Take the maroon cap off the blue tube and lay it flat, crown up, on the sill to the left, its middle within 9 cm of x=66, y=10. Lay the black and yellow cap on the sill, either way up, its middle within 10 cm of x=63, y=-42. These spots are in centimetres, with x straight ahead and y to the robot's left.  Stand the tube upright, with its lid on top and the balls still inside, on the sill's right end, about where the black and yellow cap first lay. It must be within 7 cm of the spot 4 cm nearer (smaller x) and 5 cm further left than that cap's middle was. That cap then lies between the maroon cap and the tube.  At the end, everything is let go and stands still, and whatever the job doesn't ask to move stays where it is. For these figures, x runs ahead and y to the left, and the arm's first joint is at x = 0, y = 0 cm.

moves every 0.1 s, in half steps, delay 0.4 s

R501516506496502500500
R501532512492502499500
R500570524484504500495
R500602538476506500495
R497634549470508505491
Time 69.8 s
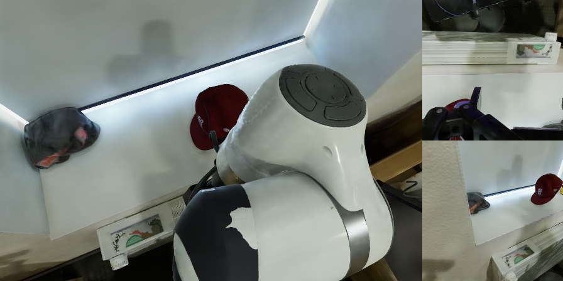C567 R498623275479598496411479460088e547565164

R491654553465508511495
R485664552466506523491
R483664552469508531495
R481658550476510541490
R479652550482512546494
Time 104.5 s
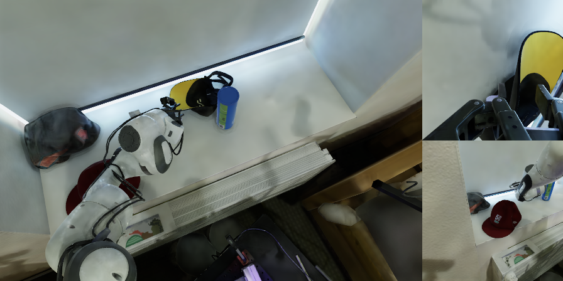C567 R466711375527570566470441575038e447620231

hold
hold
hold
hold
hold
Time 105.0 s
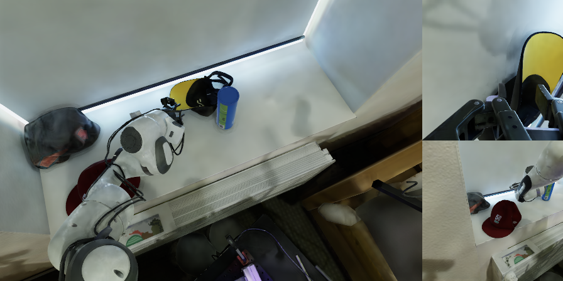C567 R466712375526570567469441574038e447620231

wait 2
R497486486
R491472473
R485444449498498500508
R481418428496496498508
R495402428485484495513
R512396435477474492507
R537390450467460489516
R553382463458450486510
R561380470454442486513
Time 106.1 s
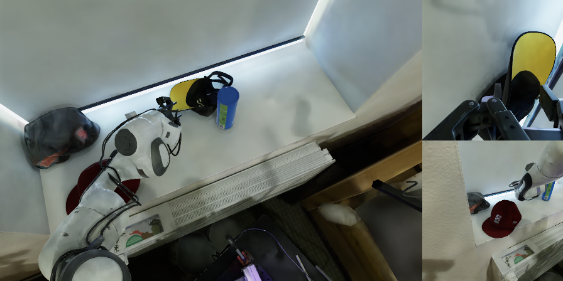C567 R463705372525568569466440572046e447616228

R564382472451438489505
R569394467451436489510
R573404465451434489505
R585424463452434487510
R595438465454434484505
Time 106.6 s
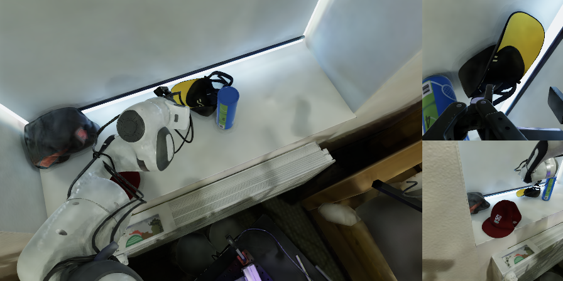C567 R470685369518576563440458568066e457591226

R608456469456436484510
R614466477458438484505
R607480481464446485508
R601492486470454485500
R575502489477466486500
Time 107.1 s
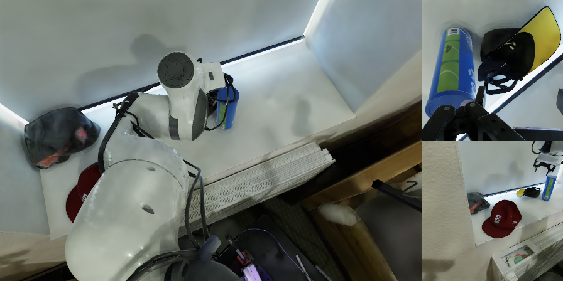C567 R487668366505590544413483546079e482569230

R557508488481476488500
R531508489485486489500
R517508490489494491500
R511508491491498493500
R511508493493500493500
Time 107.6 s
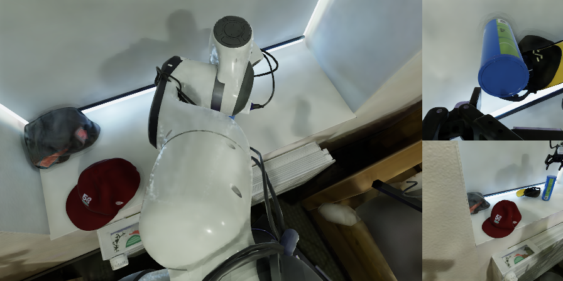C567 R506664365500596528402495519088e495565234

R513508493493502493500
R515508492493502493500
R514506495493504495500
R510504497496504496500
R504504502
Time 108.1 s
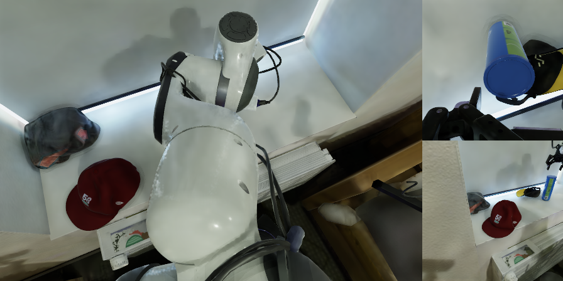C567 R507664364500597526401497513088e496565235

R500504502
R498504502
hold
hold
hold
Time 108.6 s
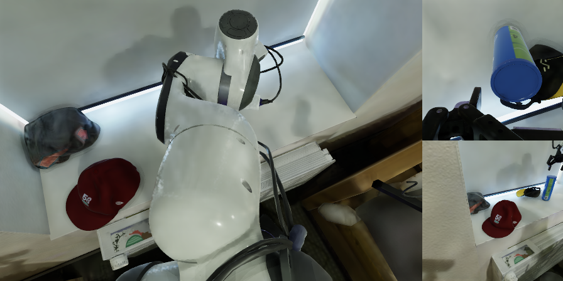C567 R509665363502597523401499513088e496565235

hold
hold
R502514502
R502530504
R503556510
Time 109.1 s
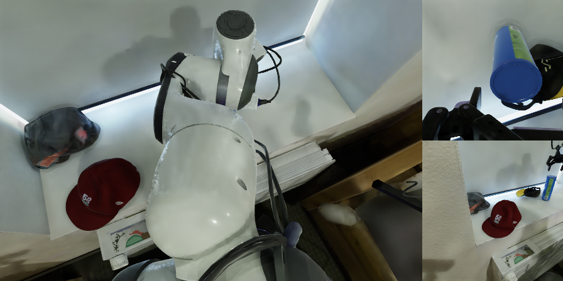C567 R509666364503597523401500514088e496566236

R501578514
R502582520
R502578524
R502566524506496501500
R502554524506496501500
R500544524506496503500
R500538524506496503500
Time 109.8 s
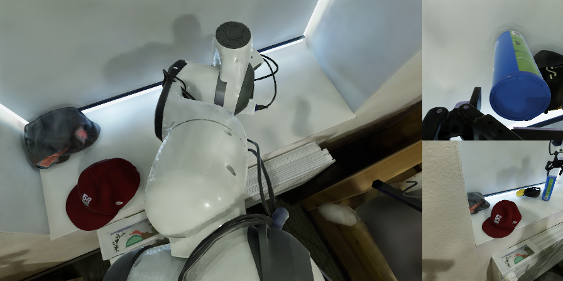C567 R510675364504598521401501516088e494569240

R500524520506496503500
R500514518506496501500
R499504514506496501500
R497500512506494503500
R497500510506496503460
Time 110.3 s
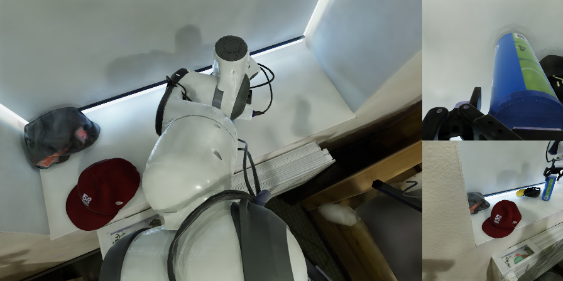C567 R510685366504598520401501516088e492574245

R499500510506496503460
R501502508504496502460
R500502504502496502460
R500504500502498500460
R500504500502500500460
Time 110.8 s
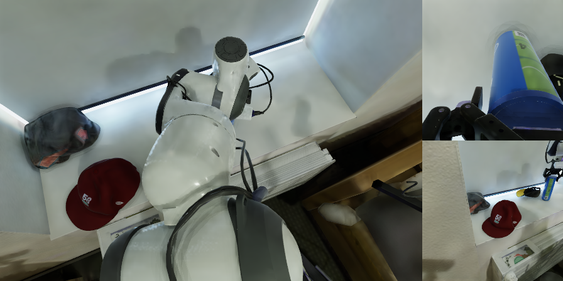C567 R510686367504598521401501516081e491575246

R500504498500500500460
R500504498
R500504496
R500504496
R500504496
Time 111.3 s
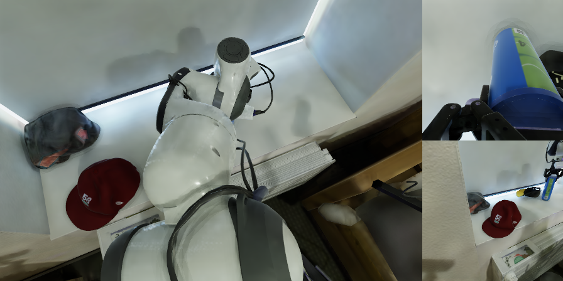C567 R510686368503597523401500514071e491575246

R500488496
R500474496
R500446496
R500418496
R500406496
R499402492
R499422488
R499442486
R501460486496504498490
R501468486496504498490
R501468486496504498490
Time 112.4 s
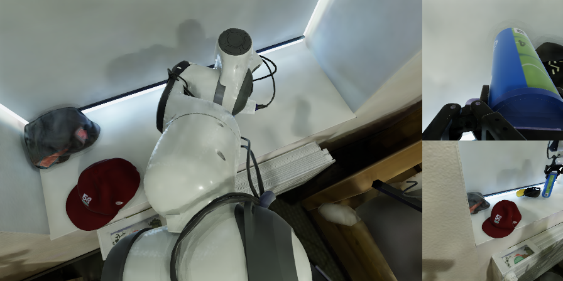C567 R510679370503597525401499513071e493573245

R501468486496506498490
R501470488
R499476492
R500486496
R500496498
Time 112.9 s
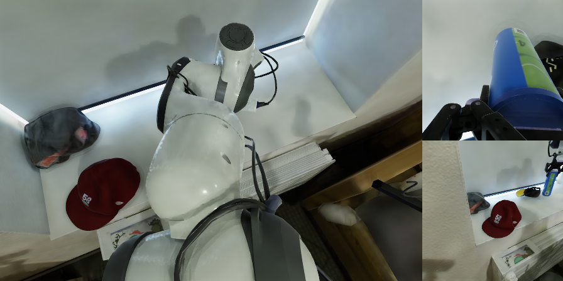C567 R510676369503597524401499513071e494571243

hold
R500506500
R500506502
R500506502
R500506502
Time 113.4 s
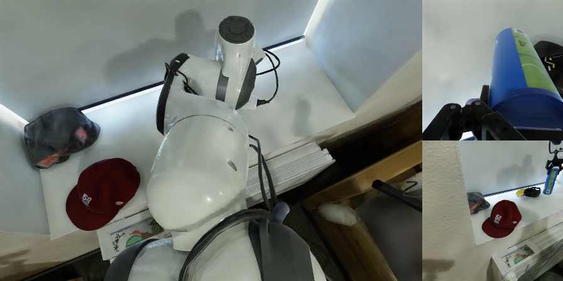C567 R510672368503597523401499515071e494570241

R500506502
R500506502
R500504502
R500504504
R500502504
R500502504
R500500504
R500498504
R500498504
R500498504
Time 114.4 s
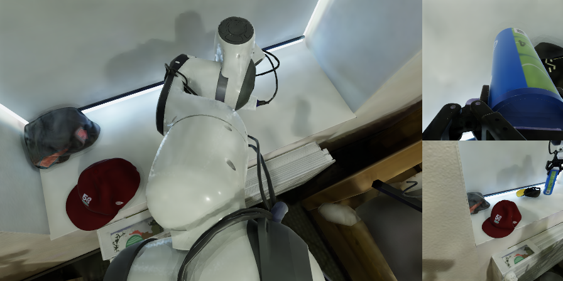C567 R510673367503597523401500515071e494570241

R517498506502502500490
R535498509502504500490
R578500514500510500490
R614500519500514500490
R653502525500516500490
R672502531500516502490
R678504535500512502490
R674508535498510504490
R669510538498508504490
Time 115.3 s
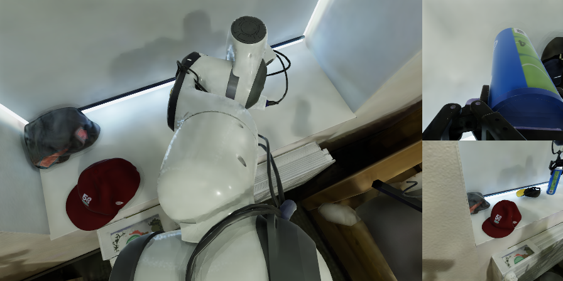C567 R521673369505597523402500521071e497570243

R665512540498506504490
R657512543498504504490
R649512544499502506490
R623512540
R598510539499498506490
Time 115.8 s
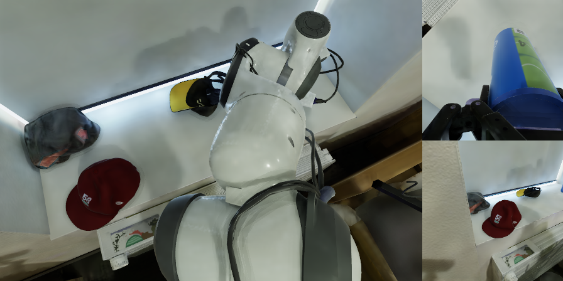C567 R557673372509597523405501532071e506575252

R563524532498496504490
R537538529498496504490
R514560523501494506490
R502578518501494506490
R499570514501494506490
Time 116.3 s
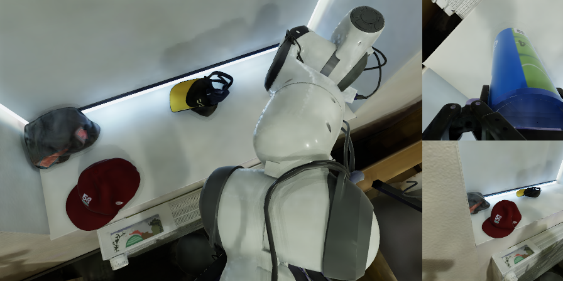C567 R584674376511597522407502537071e518583262

R501554514502494504490
R503530514504494504490
R503510514504494504490
R503512510502496504490
R503510510502496504490
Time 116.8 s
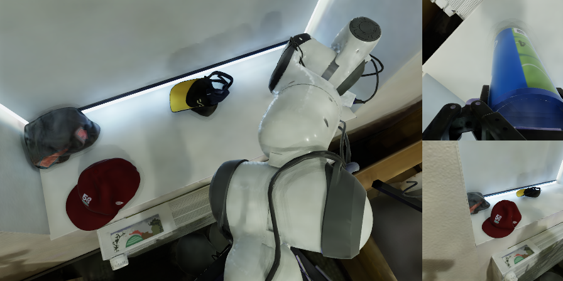C567 R587685378510598520407502537071e521589266

R503510510502496504517
R503510508502496504517
R501510506502496504517
R500508504502496502511
R498506502
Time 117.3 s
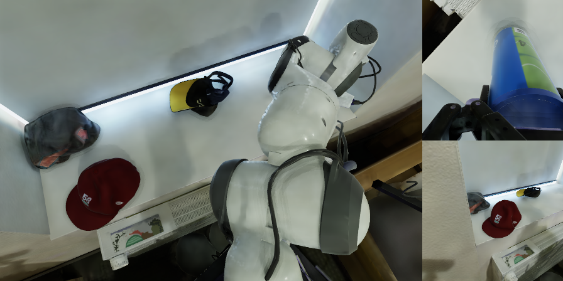C567 R588686379510597521407502537071e521591267

hold
hold
hold
hold
hold
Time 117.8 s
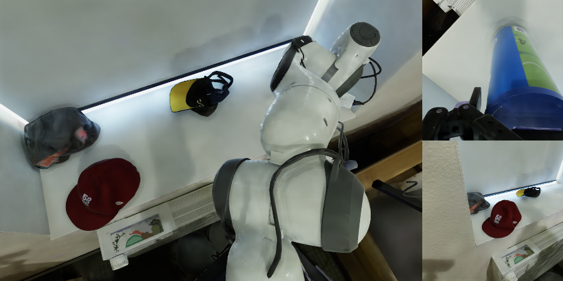C567 R588687380508597522406500535088e522592267

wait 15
R497482494
R497466490
R494428480
R491396471
R486378461
R483374453494502503500
R486396455492502503500
R488422459492504503500
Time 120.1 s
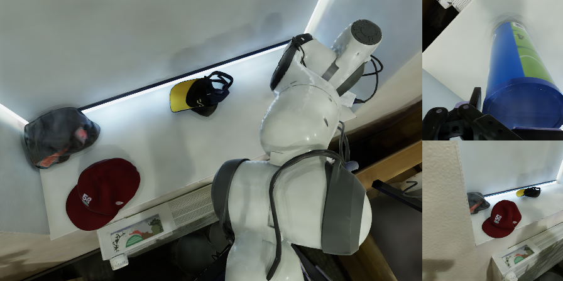C567 R588683380509597524406500535088e521590266

R493458467492504501500
R495484474492506501500
R498498478492506499500
R500500482492506499500
R502496484492506499500
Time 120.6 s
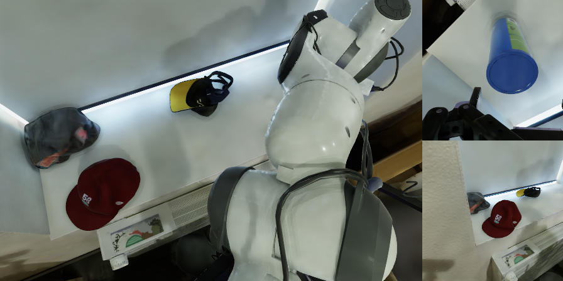C567 R586663377507596526406498533088e520580259

R503494486494506499500
R503492490494504499500
R499492494
R500494496
R500496500
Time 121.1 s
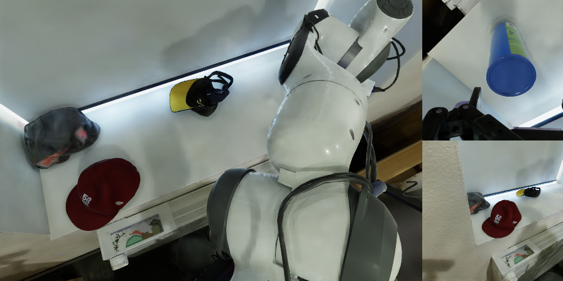C567 R585663375507597524406499534088e520579258

hold
hold
R500500504
R502500504
R502500504
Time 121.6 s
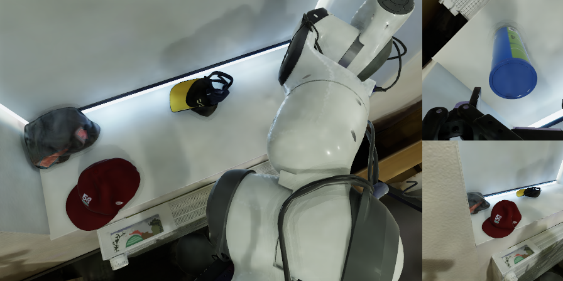C567 R585662373508597522406500535088e520578257

R502502504
R502502504
R502502502
R502502502
R502502502
